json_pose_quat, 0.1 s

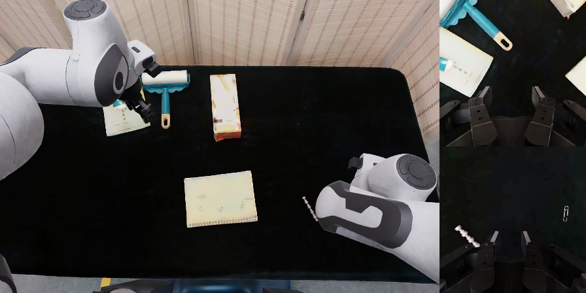R 329 -340 62, 2 0 -100, -23 -97 0, 30. L 516 239 194, -3 -1 -100, -62 -79 3, 55. Camera 152 -9 867, 38 3 -92, 7 -100 -1
{"right": {"position": [0.329, -0.340, 0.062], "rotation": [0.001, -0.993, 0.114, -0.009], "gripper": 0.030}, "left": {"position": [0.516, 0.239, 0.194], "rotation": [0.009, 0.945, -0.327, -0.014], "gripper": 0.055}}

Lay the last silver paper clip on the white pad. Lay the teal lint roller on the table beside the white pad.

{"right": {"position": [0.331, -0.381, 0.054], "rotation": [0.000, -0.995, 0.105, 0.000]}, "left": {"position": [0.555, 0.239, 0.173], "rotation": [0.003, 0.964, -0.266, -0.016], "gripper": 0.056}}
